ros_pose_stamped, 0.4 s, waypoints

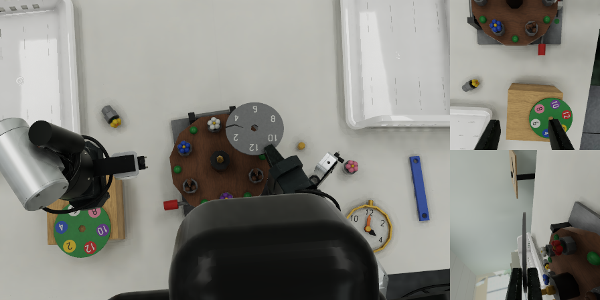R 314 -90 158, 89 41 -21, -22 -3 -98, 4. L 274 231 235, 1 -20 -98, -100 -10 1, 49. Camera 134 10 1181, 18 -1 -98, -7 -100 0
right_pose: {position: {x: 0.3140, y: -0.0905, z: 0.1579}, orientation: {x: -0.642, y: 0.439, z: -0.323, w: 0.539}}
right_gripper: {position: 0.0039}
left_pose: {position: {x: 0.2745, y: 0.2308, z: 0.2348}, orientation: {x: 0.737, y: -0.668, z: 0.073, w: 0.072}}
left_gripper: {position: 0.0494}

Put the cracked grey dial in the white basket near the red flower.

right_pose: {position: {x: 0.4185, y: -0.2206, z: 0.1512}, orientation: {x: -0.587, y: 0.619, z: -0.334, w: 0.401}}
right_gripper: {position: 0.0000}
left_pose: {position: {x: 0.2795, y: 0.0709, z: 0.2074}, orientation: {x: 0.733, y: -0.672, z: 0.076, w: 0.075}}
left_gripper: {position: 0.0495}
